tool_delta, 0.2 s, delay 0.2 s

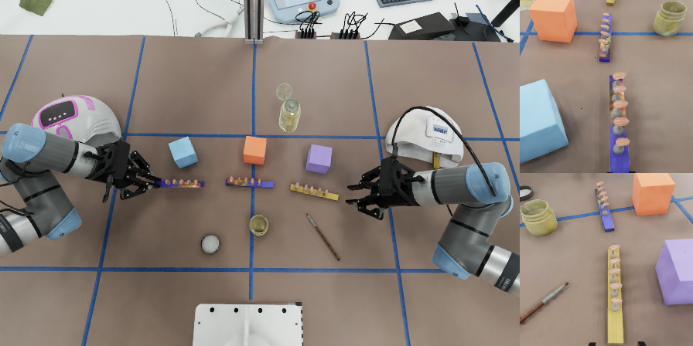R 263 737 210, -59 80 14, 24 0 97, 38. L -278 752 247, 60 80 -1, -1 0 -100, 17. Camera 796, 2 94 35, 100 -2 0

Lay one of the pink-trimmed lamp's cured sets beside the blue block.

R500500500500500500499 L499501506500500500483
